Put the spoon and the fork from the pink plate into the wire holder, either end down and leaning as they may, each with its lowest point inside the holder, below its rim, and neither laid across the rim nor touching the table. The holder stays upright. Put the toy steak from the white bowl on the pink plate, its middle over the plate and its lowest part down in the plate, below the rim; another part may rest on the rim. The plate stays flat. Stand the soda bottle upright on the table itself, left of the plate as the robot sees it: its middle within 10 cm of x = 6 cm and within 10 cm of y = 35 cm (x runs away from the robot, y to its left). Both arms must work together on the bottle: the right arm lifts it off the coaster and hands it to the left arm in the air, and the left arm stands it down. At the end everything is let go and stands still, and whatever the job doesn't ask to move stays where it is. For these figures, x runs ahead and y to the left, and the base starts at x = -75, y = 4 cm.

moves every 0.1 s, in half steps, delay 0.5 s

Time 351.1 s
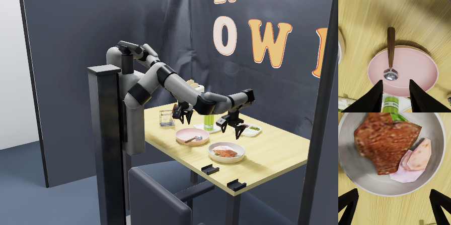C520 R581683663495600506433492574089e540618603 L524676687514598512411507544033e463588741

L503506490506504502500
L501508491506504502500
L503508490507504500500
L501504496506502502500
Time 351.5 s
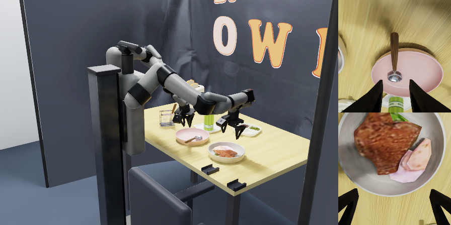C520 R581683664495600506433492574089e540618603 L525678683514598517413504548033e469589737

hold
hold
hold
hold
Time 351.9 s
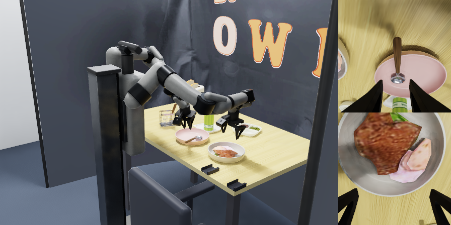C520 R581683664495600506433492574089e540618603 L526680681515597519414503551033e472589734

hold
hold
hold
L502530504
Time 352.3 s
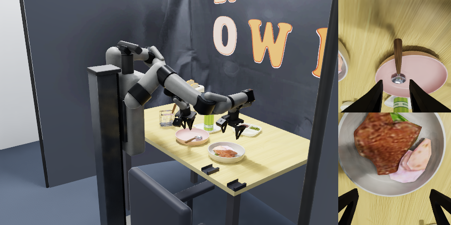C520 R581683664495600506433492574089e540618603 L526680680514597521415501552033e473589733

L503560507
L500574507498498499500
L503570500
L506570499
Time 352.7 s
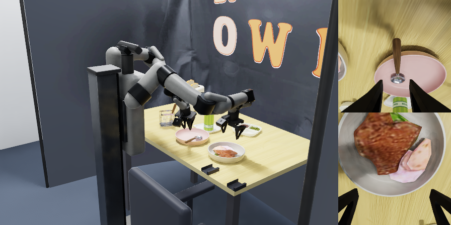C520 R581683664495600506433492574089e540618603 L526680681514597521414501552033e473590733

L501544498
L499524494
L505516493
L503522495
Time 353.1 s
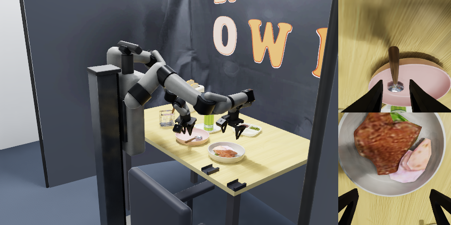C520 R581683664495600506433492574089e540618603 L526691683513596523414500551033e475595732

L501524498
L500516497498500499467
L503506495498500499467
L503502495498500499482
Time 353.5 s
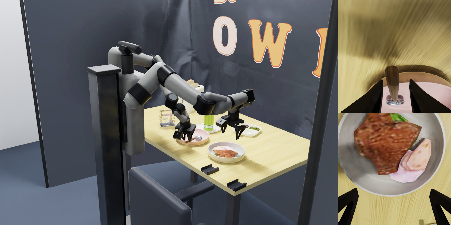C520 R581683664495600506433492574089e540618603 L526699683513597523414500551033e477601732

L502502497498500499485
L500502497498500499485
L501502496498500499485
L501460496
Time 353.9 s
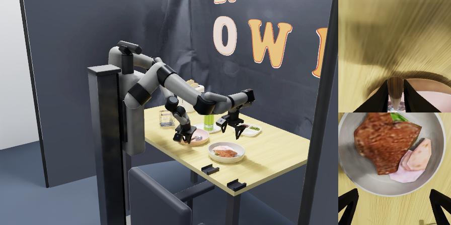C520 R581683664495600506433492574089e540618603 L526703683513597523414500551017e478603731

L500416497
L502388501
L499394512
L493442510
L494482508e489494509
L491502506e495508507
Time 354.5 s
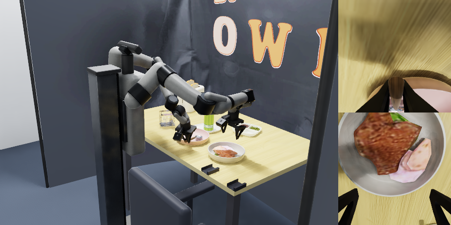C520 R581683664495600506433492574089e540618603 L527698682514597521414501551016e477601731

L493502503
L494500501
L494500501
L494500501
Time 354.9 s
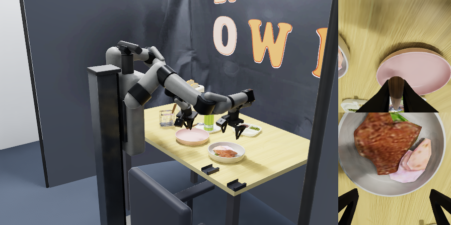C520 R581683664495600506433492574089e540618603 L528681682516596522414503551015e473590733

hold
hold
hold
hold
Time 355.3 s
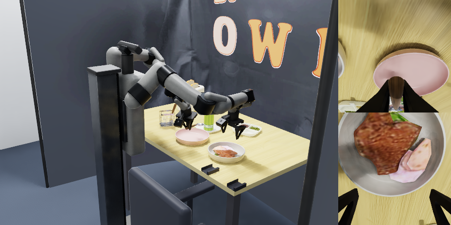C520 R581683664495600506433492574089e540618603 L527682683514597522414501551015e473591734

L490462525488490499490
L479426547477482498490
L480408569473474496490
L475414573475472497490
L473414566474474499490
L475412563472476498490
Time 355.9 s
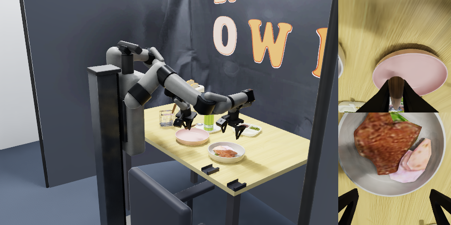C520 R581683663495600506433492574089e540618603 L526681683513597520414501551015e470590735

L474414568472474498490
L473416566472474498490
L468424566471474499490e396464485
L468428566471474499490e405464475
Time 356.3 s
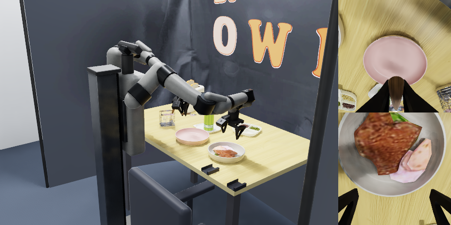C520 R581683663495600506434492574089e540618603 L521663694512599505407510536015e449584746

L478434570473472496490
L480444569473470496490
L476464566472472498490
L473478569471474499490
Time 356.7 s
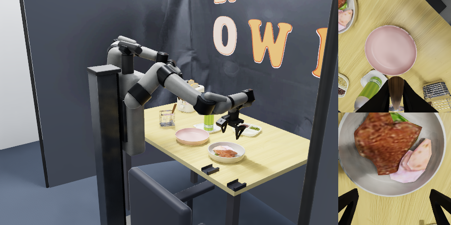C520 R581683663495600506434492574089e540618603 L516645706515598487403517519015e427578748

L481492548481482499490
L483506549481482499490
L478516548475482497490
L484516550481482499490
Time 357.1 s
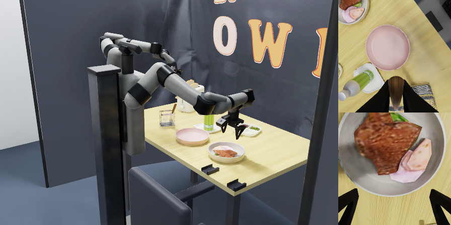C520 R581683663495600506433492574089e540618603 L509632719520593469402520496015e410574744

L486524544481480499490
L487528535478484497490
L483534544480482498490
L492520531488486499490
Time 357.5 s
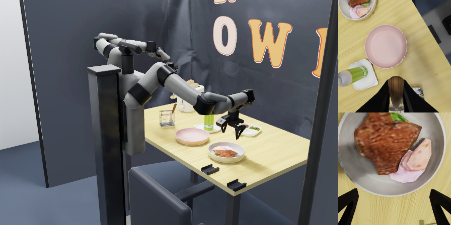C520 R581683663495600506433492574089e540618603 L505632729525587458403519482015e403575741

L496512519491490499490
L498512520490490497490
L496514527490488497490
L494514523491488499490
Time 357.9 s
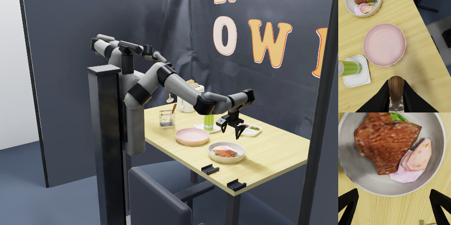C520 R581683663495600506433492574089e540618603 L501637736529582451406516471015e400576741

L498510516492492497490
L498508516494492498490
L498508516494492498490
L498508516494492498490
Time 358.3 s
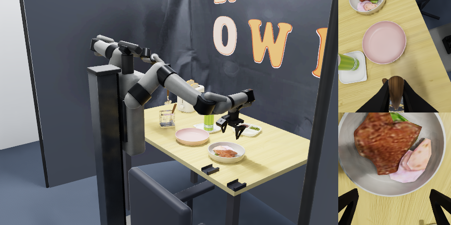C520 R581683663495600506433492574089e540618603 L500640740532579447407514465015e400577741

L500508517494492498490
L502506511494494498490
L503502507
L505500503
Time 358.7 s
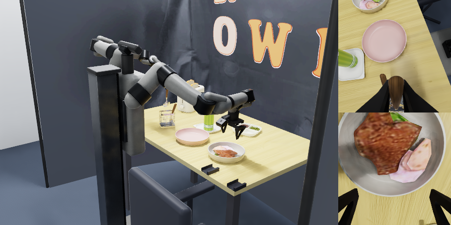C520 R581683663495600506433492574089e540618603 L498642743534576445409513461015e399578742

L503500502
L505500503
L505498503
L502500504
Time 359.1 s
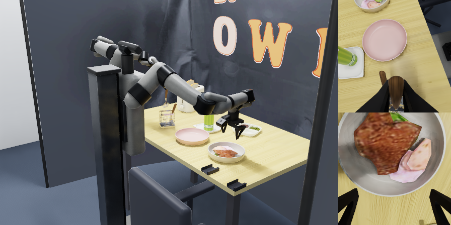C520 R581683663495600506433492574089e540618603 L498643745535575444410512459015e399579742

hold
hold
hold
hold
L500530507
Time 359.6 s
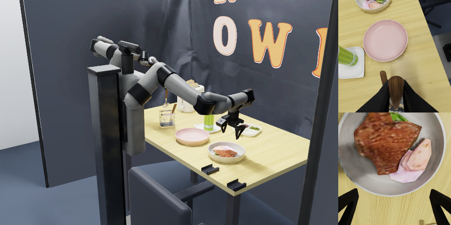C520 R581683663495600506433492574089e540618603 L498643745536574444410512458015e399579742

L499558512
L494562508
L498558503
L501554506
L498554506
L499532502
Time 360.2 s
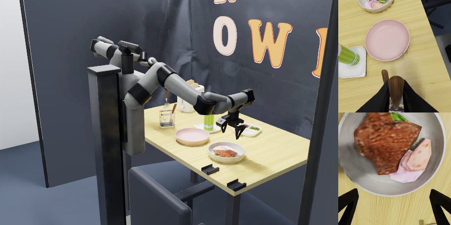C520 R581683663495600506433492574089e540618603 L498646747538573444411513457015e400579743

L499526502
L500528503
L499530502
L498526499
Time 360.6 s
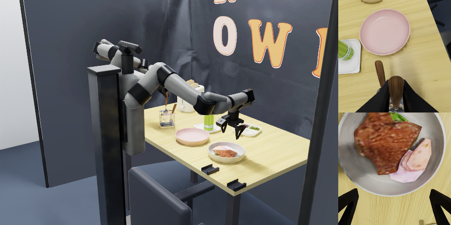C520 R581683663495600506433492574089e540618603 L498657748538573444411512456015e403583746

L500520500
L500516500
L500516500
L500518500
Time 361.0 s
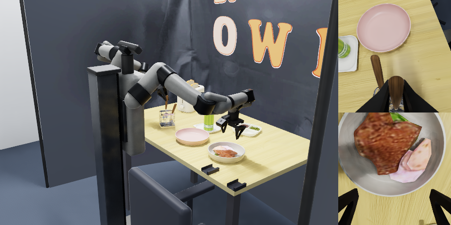C520 R581683663495600506433492574089e540618603 L497663749538573444411512456015e404586747

L500518500
L498512499
L500504497
hold
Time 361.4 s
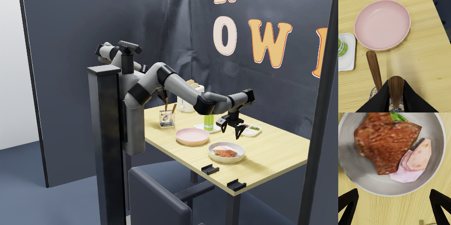C520 R581683663495600506433492574089e540618603 L497667750538573443411512456015e406588749

hold
R503512500500500500491 L500502497502502501519
R504524501499500502491 L501502498503502500519
R503534500 L501502498502500501516
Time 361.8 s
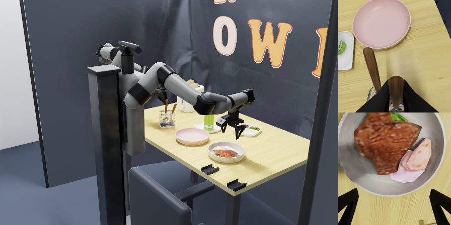C520 R581683663495600506433492574089e540618603 L497669750538573443411512456015e406589749

R500536500
R503532500
R501530498
R499530502 L498488503
R500528503 L494478508
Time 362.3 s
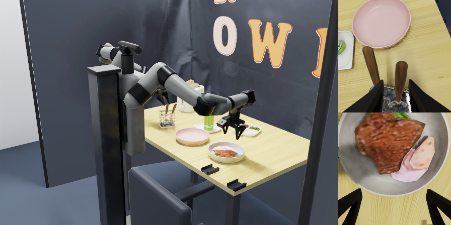C520 R582685663495600506434492575080e540620604 L497669750537574444411512457032e406589749

R502526501 L493470510
R500526500 L491470513
R500526500 L491468513
R500528500 L492468511
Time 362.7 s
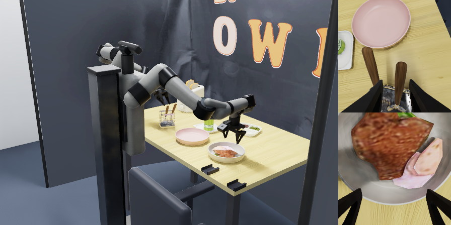C520 R583691663495600505434493574080e540625606 L497669750537574444411512457033e406588749

R500528500 L492468511
R500526500502500501495 L492468511
R499528502500500503495 L492466511
R497528500e498508506 L492466511
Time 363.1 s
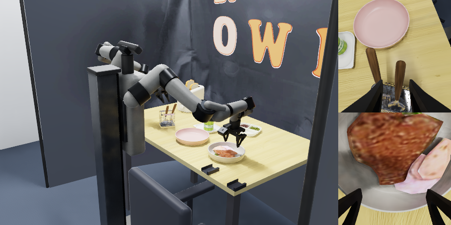C520 R583695663495600505434493574080e539628607 L496665751537574444411512457033e405587748

R496526502 L492468511
R500526500 L492468511
R500526503 L492468511
R495526504e502494501 L492470511
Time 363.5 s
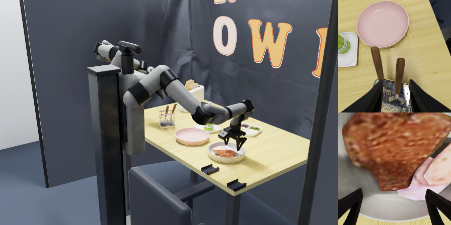C520 R584700663495600506434492575077e539631608 L495659753537574444411511457033e403584746

R493520503e504478498 L494478508
R505502496 L494480508
R500500500500500500500 L500500500 B500500500
R500500500500500500500 L500500500
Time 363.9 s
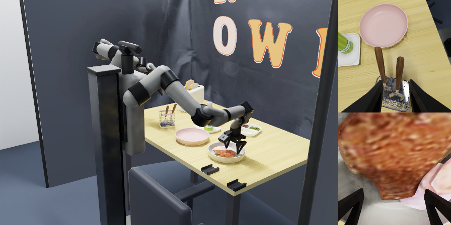C520 R585706663495600506434492575075e538634610 L494653755537574444411511457033e402582745

hold
hold
hold
R499502502500500500493
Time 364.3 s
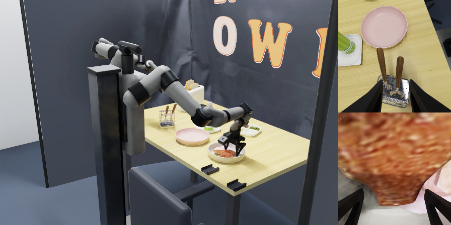C520 R584707663494600506434491575075e538634610 L493651756536574444410511457033e401581744

R499504502500500500493
R499504502500500500460
R499502502500500500460e503488500
R500502500500500500460e504486498
R503500500500500500460
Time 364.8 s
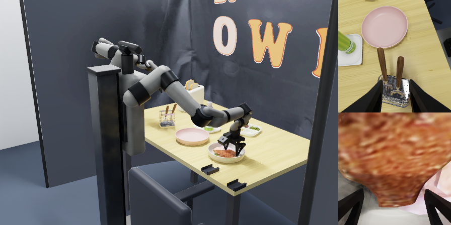C520 R584708663493600506434491575074e538635610 L493650756537574444411512457033e401581744

R506500492498502499460
R501490496
R498478496
R501468498
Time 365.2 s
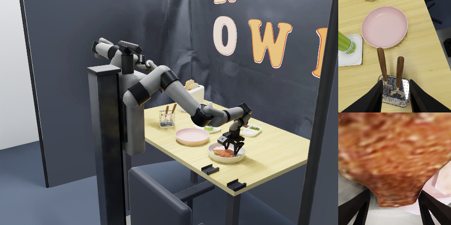C520 R583708665493600507433490574059e538634610 L493650756537574444411512457033e401581744

R503464500e510444490
R502466501e509440491
R503460502
R509458501
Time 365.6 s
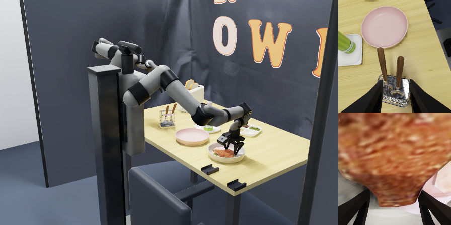C520 R583707664493600506434491574059e539632610 L493650756537574444411512457033e401581744

R504472498
R494478498
R491474496e500452490
R492468497e499446492
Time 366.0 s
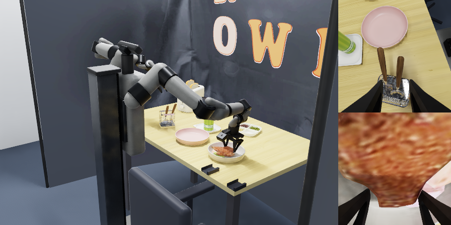C520 R582702663492600505433491574059e540624608 L493650756537574444411512457033e401581744

R500460497
R499460494
R493466495
R489472495
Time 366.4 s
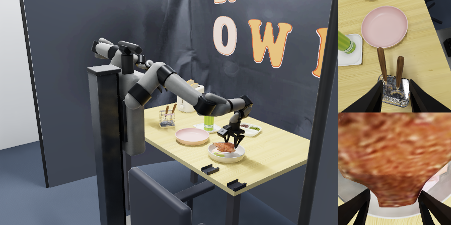C520 R581696662492600505433491574059e540618607 L493650756537574444411512457033e401581744

R495476497
R498486499
R497496500e497484500
R496500502e499486502
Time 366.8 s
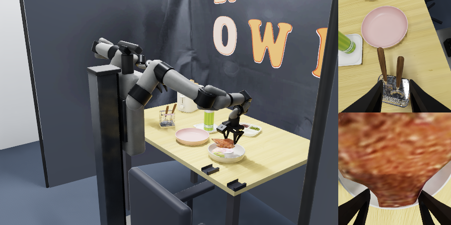C520 R580689661493600506434491574059e540611605 L493650756537574444411512457033e401581744

R500496503
R506494502
R502496504
hold
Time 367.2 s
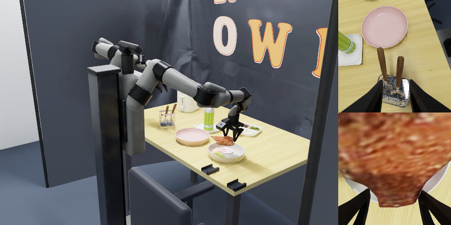C520 R580687661493600506434491574059e539608604 L493650756537574444411512457033e401581744

hold
hold
hold
hold
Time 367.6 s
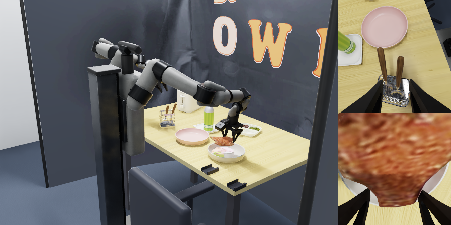C520 R579687661493600506434491574059e539606604 L493650756537574444411512457033e401581744

hold
hold
R494502508498506499490
R486502520498512499490
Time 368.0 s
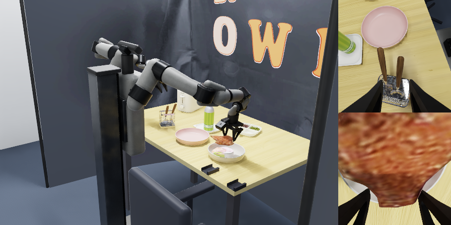C520 R579686661493600506434491574059e539606604 L493650756537574444411512457033e401581744

R480498528501514498490
R484494530502514497490
R480496528501514498490
R484496523498514499490
R484496523498514499490
R480496528500514500490
R478498528500514500490
